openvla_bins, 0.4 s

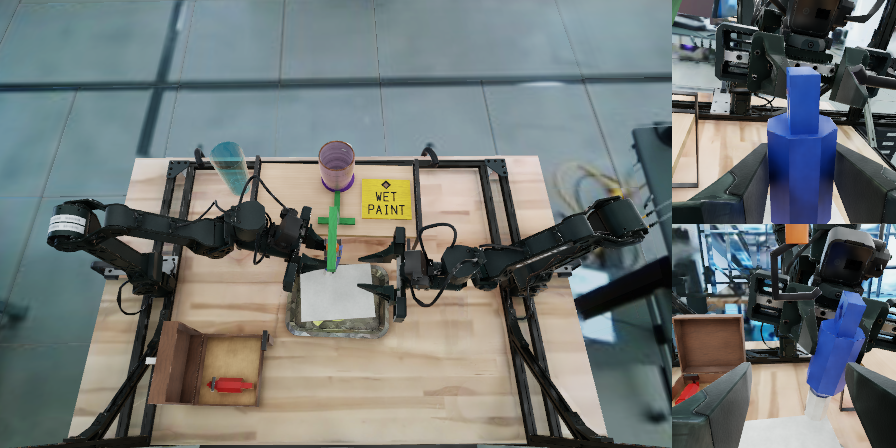R 56 99 824, -100 -4 4, 6 -91 42, 50. L -11 69 852, 98 22 4, -16 80 -58, 32. Camera 1038, -1 -42 -91

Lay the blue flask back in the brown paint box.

128 128 128 128 128 128 158 119 132 133 92 108 152 0
